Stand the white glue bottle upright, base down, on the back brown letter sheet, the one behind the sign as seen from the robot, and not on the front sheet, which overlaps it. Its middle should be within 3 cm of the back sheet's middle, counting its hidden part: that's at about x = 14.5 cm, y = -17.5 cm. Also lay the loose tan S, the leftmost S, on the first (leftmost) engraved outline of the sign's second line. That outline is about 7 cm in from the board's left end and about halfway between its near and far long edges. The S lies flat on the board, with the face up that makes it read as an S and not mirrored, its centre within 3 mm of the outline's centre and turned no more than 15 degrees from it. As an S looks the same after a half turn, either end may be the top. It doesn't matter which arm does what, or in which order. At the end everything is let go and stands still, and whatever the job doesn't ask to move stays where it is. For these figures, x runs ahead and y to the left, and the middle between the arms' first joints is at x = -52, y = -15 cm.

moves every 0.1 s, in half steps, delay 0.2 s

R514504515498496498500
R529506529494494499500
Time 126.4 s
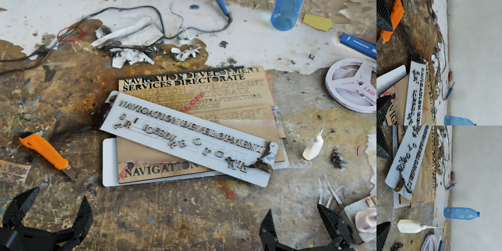C559 R550678311490529595600501510095e558649163 L437677321519527594598501480095e414652174

R547504545494492497500e577522554
R552502554493488495500e590518564
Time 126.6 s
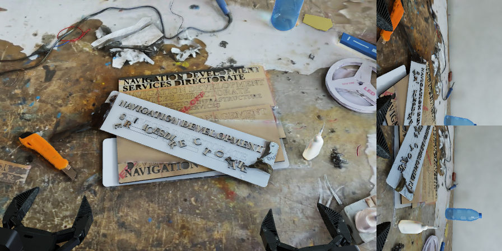C559 R551679312488531594599501512095e560650165 L437677321519527594598501480095e414652174

R548504547495488491500
R548498549495490492494
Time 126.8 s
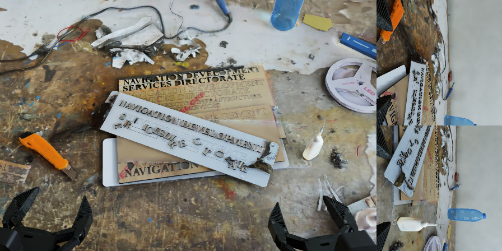C559 R556681316485534593599502515095e566652170 L437677321519527594598501480095e414652174

R550506551489488495494
R552500552491488495495
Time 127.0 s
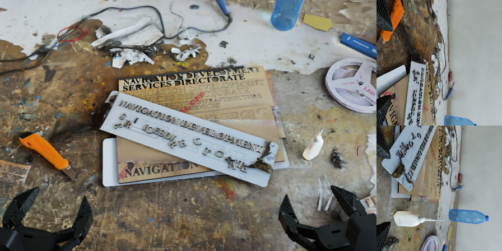C559 R560682321482537591598500519095e573654176 L437677321519527594598501480095e414652174

R552500554491484493493
R548506553489482493495
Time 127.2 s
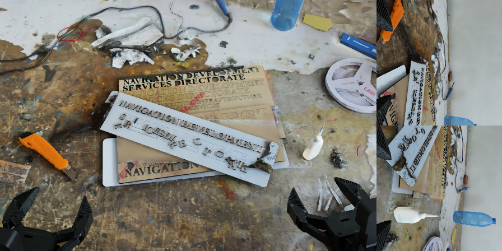C559 R564683325478541589597500524091e579655183 L437677321519527594598501480095e414652174

R548502551489486493500
R530498533493492495500
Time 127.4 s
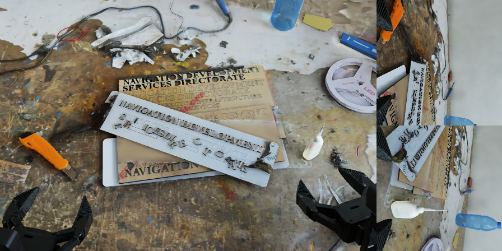C559 R570685331472546584595499531087e587654192 L437677321519527594598501480095e414652174

R519498526493490495500
R515506523490486497500
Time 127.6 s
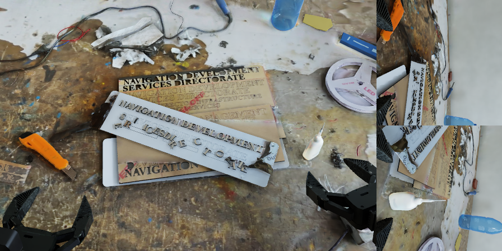C559 R573685334471549582594499534086e591653197 L437677321519527594598501480095e414652174

R521502526491488495500
R517500522493492495500
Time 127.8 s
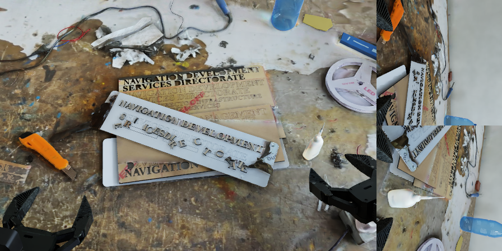C559 R574686336468552580593499538086e594651201 L437677321519527594598501480095e414652174

R512500517494494497500
R507500511496494498500
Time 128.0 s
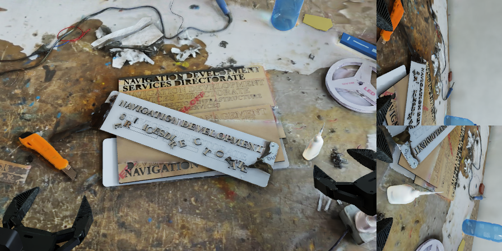C559 R576686338466554577591499541086e597649205 L437677321519527594598501480095e414652174

R507502511496492498493
R505504511492488497493
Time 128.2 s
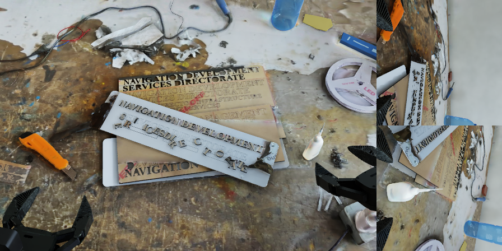C559 R577686339465556575590499543086e599648208 L437677321519527594598501480095e414652174

R508502513491488495494
R506498513493492495500
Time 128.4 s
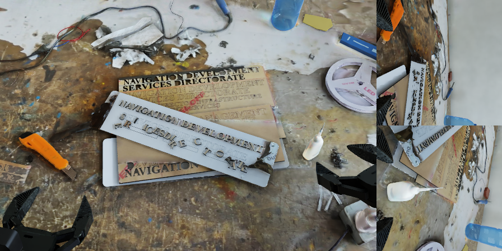C559 R577687340462558572588500547083e601647210 L437677321519527594598501480095e414652174

R503500508494492497500
R500498504496494498500
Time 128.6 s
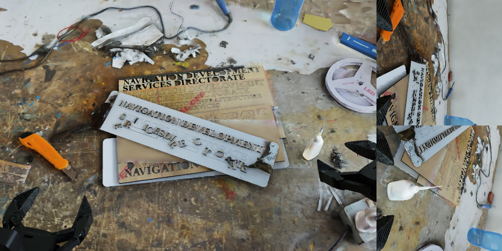C559 R578687341461561569587500550079e603644213 L437677321519527594598501480095e414652174

R504498504
hold
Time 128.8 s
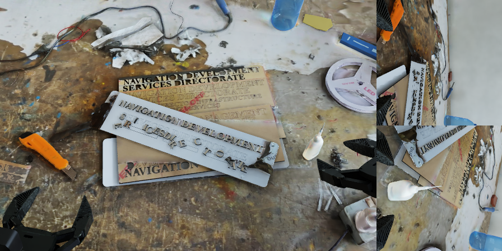C559 R578687341459563566585500552079e604643215 L437677321519527594598501480095e414652174

hold
hold
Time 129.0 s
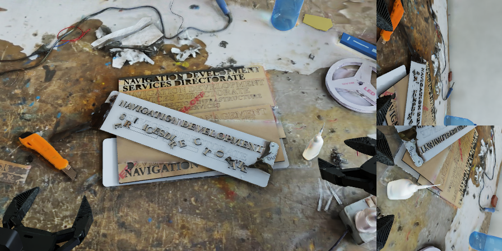C559 R578687341459563566585500553079e604643216 L437677321519527594598501480095e414652174

hold
R497506508
R494512515
R488516521502500500494
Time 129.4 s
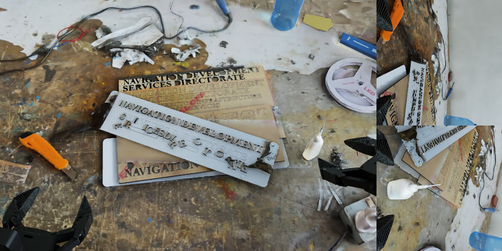C559 R578688342459563566585500553079e604643216 L437677321519527594598501480095e414652174

R487516524502502500494
R486516520500502502495
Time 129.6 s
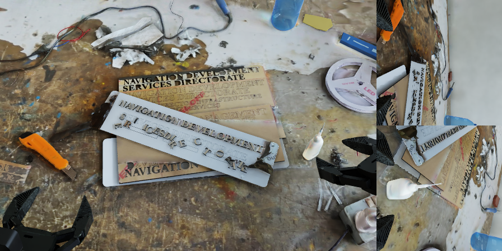C559 R577689343459563566585500553079e604643218 L437677321519527594598501480095e414652174

R490512517500500502495
R494508515
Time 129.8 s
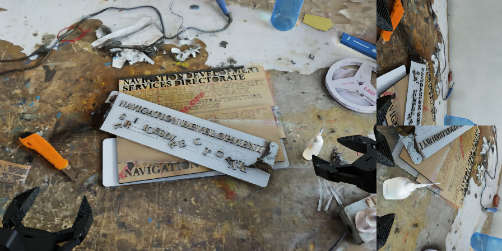C559 R576691345460563566585500552075e603644220 L437677321519527594598501480095e414652174

R491506513
R491508511
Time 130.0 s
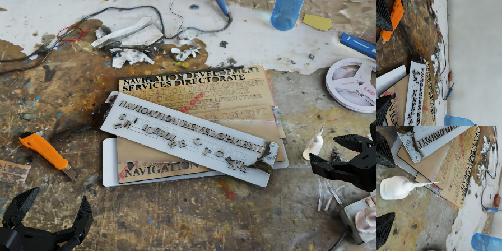C559 R575692347460563566585500552073e602645221 L437677321519527594598501480095e414652174

R491508511
R493508511
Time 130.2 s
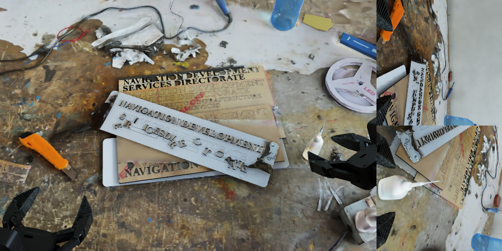C559 R575693348459563566585500552071e601645222 L437677321519527594598501480095e414652174

R495502509502500500460
R498500504502500500460
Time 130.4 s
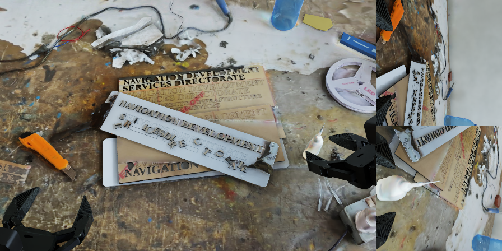C559 R574694348459563566585500552071e601646223 L437677321519527594598501480095e414652174

R498498502500500500462
R498500502500500500480
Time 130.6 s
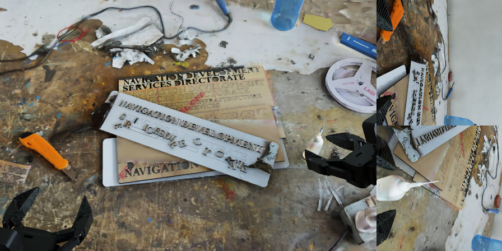C559 R574694349459563566585500553047e601646223 L437677321519527594598501480095e414652174

R500500502500500500487
R500500500500500500487
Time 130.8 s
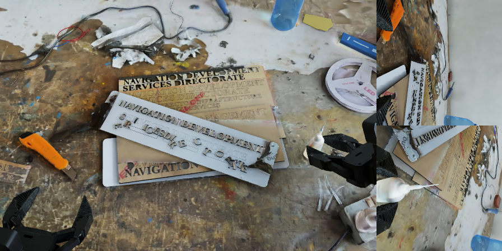C559 R574694349459563566585500553041e601646224 L437677321519527594598501480095e414652174

R500500500500500500487
hold
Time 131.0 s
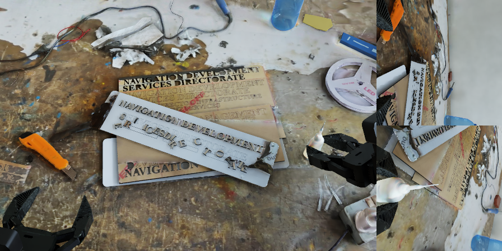C559 R574694349459563566585500553041e601646224 L437677321519527594598501480095e414652174

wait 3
R494480503
R491458505
R470434521502502500490
R451424534
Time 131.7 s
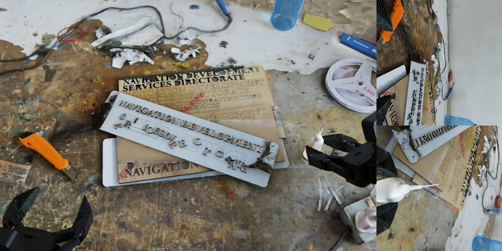C559 R573693349459564565585501553041e601646224 L437677321519527594598501480095e414652174

R434434540
R434450540
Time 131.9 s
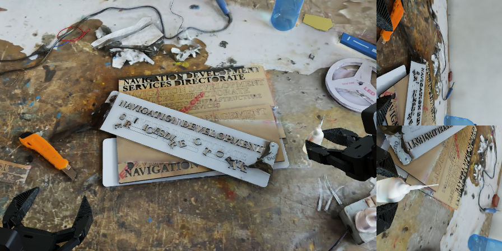C559 R570687351460565565586501551041e601645227 L437677321519527594598501480095e414652174

R434462536504500502490
R432466538
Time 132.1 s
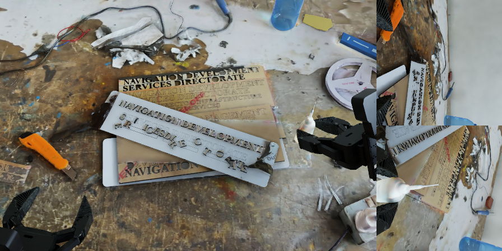C559 R564682354461564566586500551041e599646232 L437677321519527594598501480095e414652174

R430474538
R432476538
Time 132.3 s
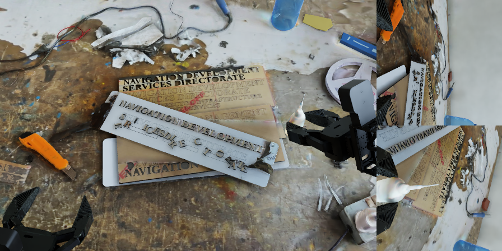C559 R558679357461564566586500551041e596647237 L437677321519527594598501480095e414652174

R432482538500502502490
R430484540
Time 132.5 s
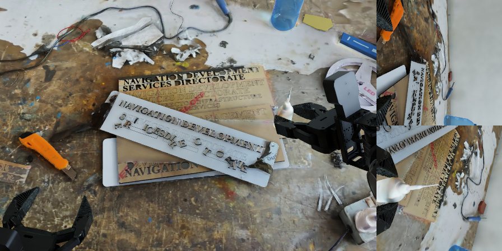C559 R552677361461563567586500551041e592648242 L437677321519527594598501480095e414652174

R428486538
R430490538
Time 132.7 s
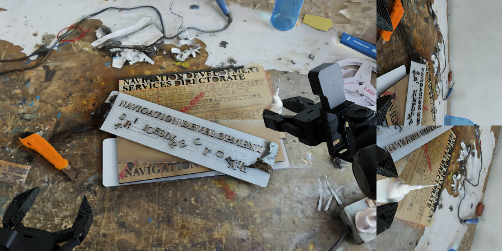C559 R546676364461564567587500550041e588649247 L437677321519527594598501480095e414652174

R430496538
R430498536
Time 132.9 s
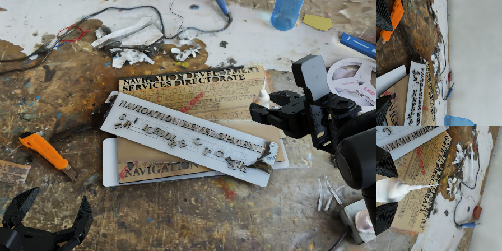C559 R539676368461563567587500550041e584650252 L437677321519527594598501480095e414652174

R429502534
R430506536502500500490
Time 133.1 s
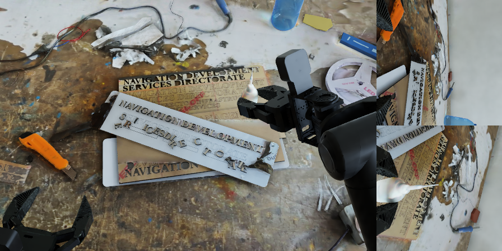C559 R533676372461563567587500550041e579650256 L437677321519527594598501480095e414652174

R430506536
R431512534
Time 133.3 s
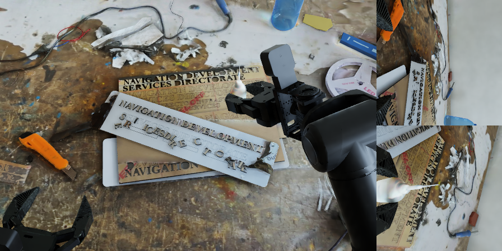C559 R526677375462563567587500550041e574650260 L437677321519527594598501480095e414652174

R435518533500502502490e465490528
R441520529e471488525
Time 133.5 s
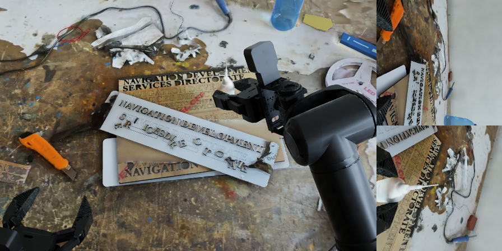C559 R520678379462563567587499550041e570650263 L437677321519527594598501480095e414652174

R462512520
R470512516
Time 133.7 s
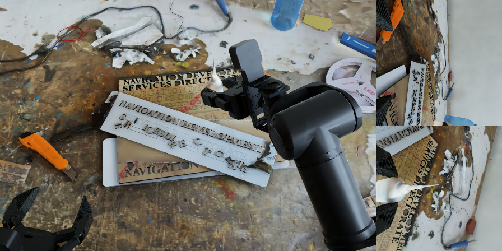C559 R514681382462563568587500549041e566649265 L437677321519527594598501480095e414652174

R476516515
R475518511
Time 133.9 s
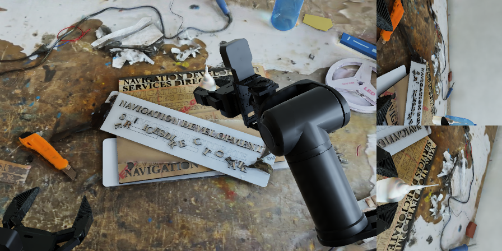C559 R510682384462563568587500549041e564648267 L437677321519527594598501480095e414652174

R479514508
R483512508e501492508
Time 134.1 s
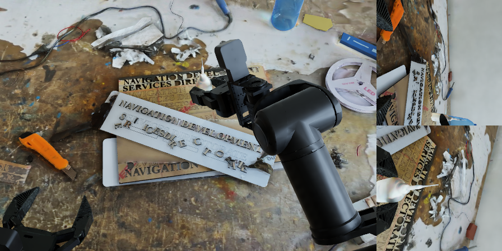C559 R508684385462563568587500549041e562648268 L437677321519527594598501480095e414652174

R489506505e509490507
R501506506
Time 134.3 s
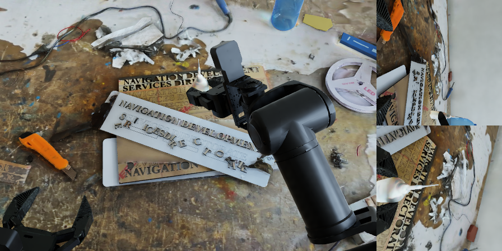C559 R506686385462563567587501549041e561648268 L437677321519527594598501480095e414652174

R499506506
R494512505
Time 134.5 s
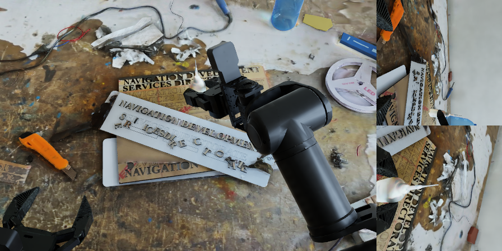C559 R505686386462563567587500549041e562647269 L437677321519527594598501480095e414652174

R492512505
R492508503
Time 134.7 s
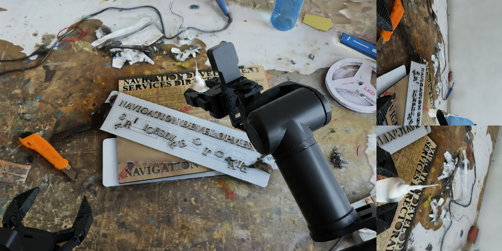C559 R505688386462563568587500549041e562647269 L437677321519527594598501480095e414652174

R494502501e508494503
R494498501e508492503
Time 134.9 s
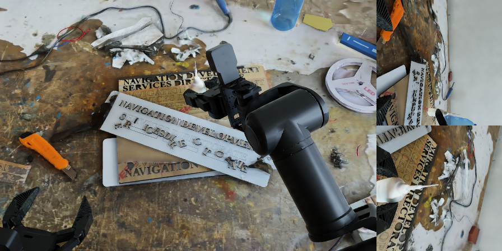C559 R505689387462563568587500549041e562647269 L437677321519527594598501480095e414652174

R504498504
hold
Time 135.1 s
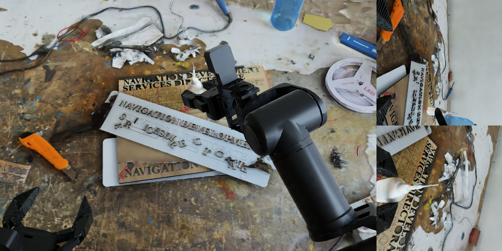C559 R504689386462563567587501549041e562647269 L437677321519527594598501480095e414652174

hold
hold
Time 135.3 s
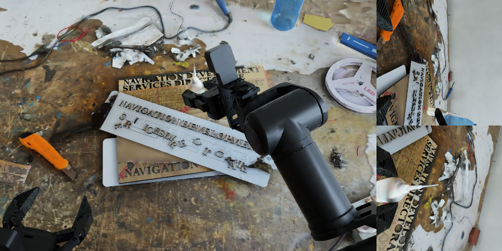C559 R504689387462563568587500549041e562646269 L437677321519527594598501480095e414652174

R500504502
R500510500
R500516500
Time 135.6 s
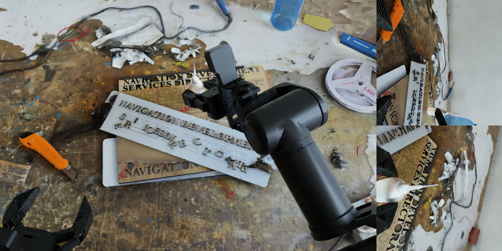C559 R504689387462563568587500549041e562646269 L437677321519527594598501480095e414652174

R500518498
R500514496
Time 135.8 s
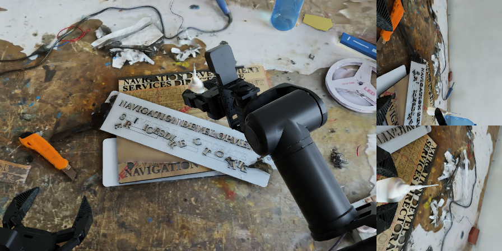C559 R504690387462563568587500549041e562646269 L437677321519527594598501480095e414652174

R498510496
R498510498e512492503
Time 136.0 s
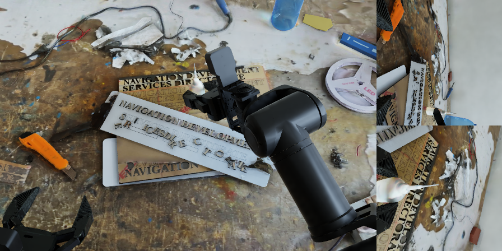C559 R505691387462563568587500549041e562647269 L437677321519527594598501480095e414652174

R498512498e513492505
R506508501
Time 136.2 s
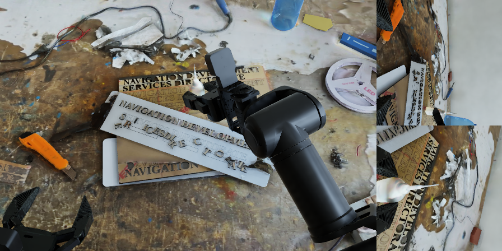C559 R504692387462563568587500549041e563646269 L437677321519527594598501480095e414652174

R502506502
R500506500
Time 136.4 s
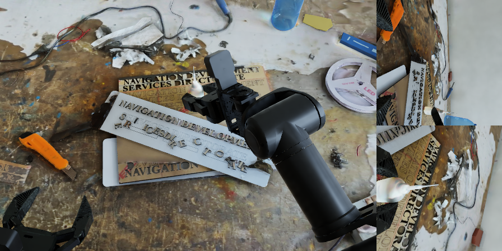C559 R504693387462563568587500549041e564646269 L437677321519527594598501480095e414652174

R500508498
R498508498
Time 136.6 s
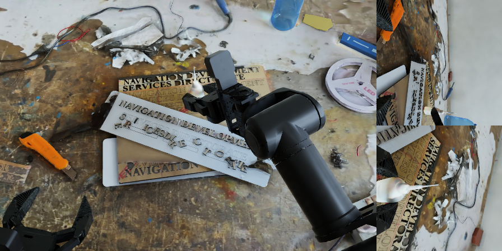C559 R504693387462563568587500549041e564646269 L437677321519527594598501480095e414652174

R500512498
R500514496e508494503
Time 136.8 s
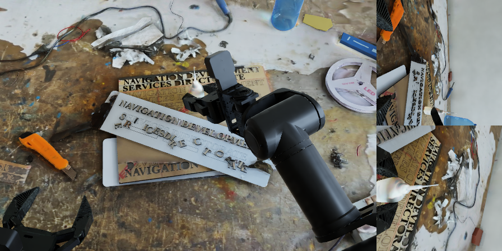C559 R504694387462563568587500549041e564646269 L437677321519527594598501480095e414652174

R500500500
R500500500500500500490
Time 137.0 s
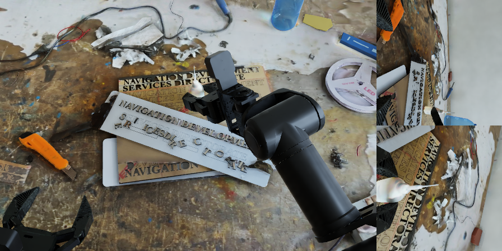C559 R504694388462562568587500549041e564646269 L437677321519527594598501480095e414652174

hold
R500504498
